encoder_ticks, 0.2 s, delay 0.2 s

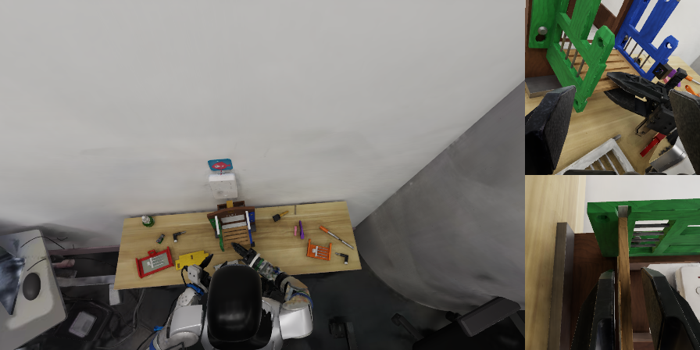R joints -34 -11 64 51 -62 -6 -51, 258 48 74, 60 80 0, 1 0 100, 16. L joints 20 39 -26 -10 -40 -24 -13, 190 101 133, 82 -53 -21, -44 -82 37, 63. Camera 30 -40 1205, 43 -2 -90, -1 -100 2
1664,1925,2771,2632,1343,1983,1473,16,2275,2492,1750,1929,1591,1774,1897,63

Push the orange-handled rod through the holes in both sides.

1698,1880,2778,2561,1330,2000,1484,17,2275,2492,1750,1929,1591,1774,1897,65
